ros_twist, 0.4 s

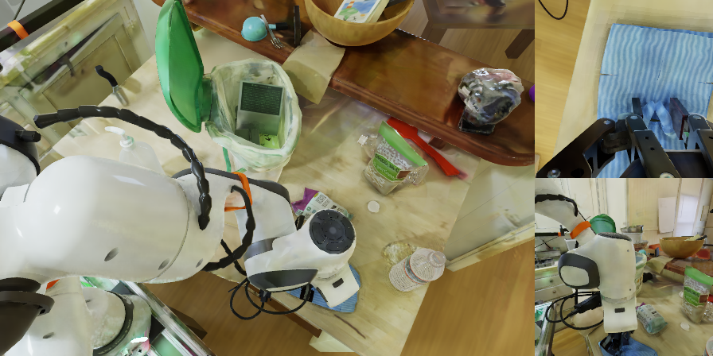R 364 -283 16, 1 -1 -100, 91 42 1, 28. Camera 176 -306 840, 35 28 -89, 64 -77 1

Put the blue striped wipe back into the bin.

twist: {linear: {x: 0.000, y: -0.001, z: 0.002}, angular: {x: 0.00, y: 0.00, z: 0.00}}
gripper: {position: 0.000}
